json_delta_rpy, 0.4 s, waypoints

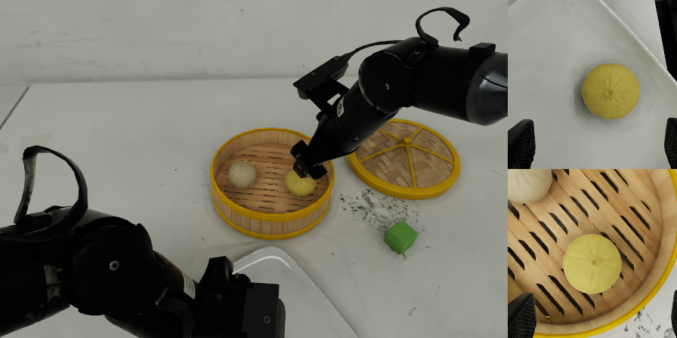R 417 -56 135, 40 21 -89, 65 -75 11, 74. L 135 59 120, -3 -43 -90, -99 14 -4, 73. Camera 14 47 526, 69 -1 -72, -2 -100 -1

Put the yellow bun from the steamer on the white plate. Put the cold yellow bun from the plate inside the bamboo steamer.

{"right": {"position": {"x": 7.6, "y": 8.0, "z": 0.2}, "rotation": {"roll": -1.5, "pitch": -0.2, "yaw": 0.1}, "grip": 0.73}, "left": {"position": {"x": -8.8, "y": -12.4, "z": -3.9}, "rotation": {"roll": 0.9, "pitch": 1.8, "yaw": -4.0}, "grip": 0.71}}
